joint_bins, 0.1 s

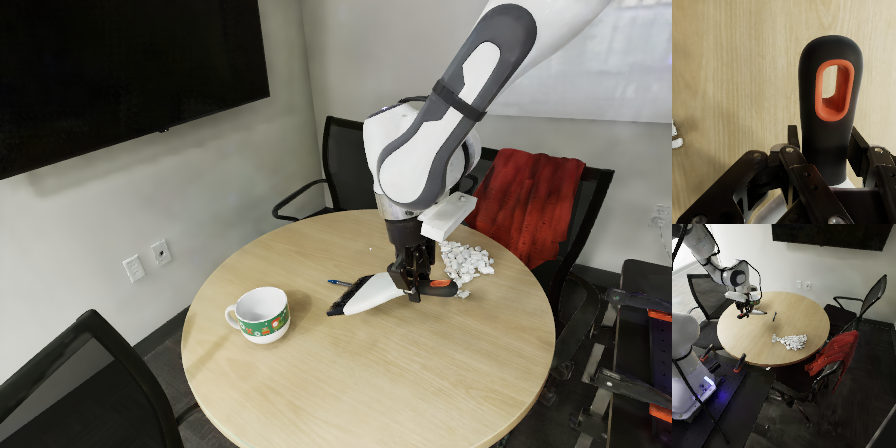R joints 21 29 -17 -122 15 138 -2, 514 46 165, -20 1 -98, 8 100 0, 39. Camera 296 573 640, 53 -69 -49, -82 -56 -10

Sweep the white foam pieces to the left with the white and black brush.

128 128 128 128 128 128 128 1
